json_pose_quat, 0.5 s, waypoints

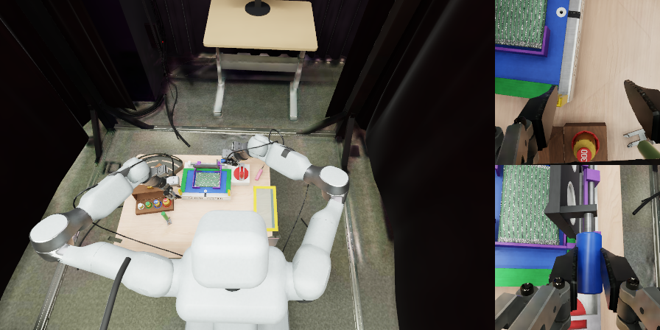R 606 88 190, 24 53 -81, 95 1 30, 20. L 433 297 163, 11 -35 -93, -98 -21 -4, 56. Camera -104 -27 1366, 51 0 -86, 3 -100 2
{"right": {"position": [0.606, 0.088, 0.190], "rotation": [0.091, -0.639, -0.706, -0.292], "gripper": 0.020}, "left": {"position": [0.433, 0.297, 0.163], "rotation": [0.103, 0.762, -0.620, 0.157], "gripper": 0.056}}

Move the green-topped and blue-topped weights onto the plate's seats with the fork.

{"right": {"position": [0.550, 0.087, 0.155], "rotation": [0.130, -0.652, -0.701, -0.257], "gripper": 0.009}, "left": {"position": [0.371, 0.357, 0.158], "rotation": [0.150, 0.785, -0.553, 0.236]}}
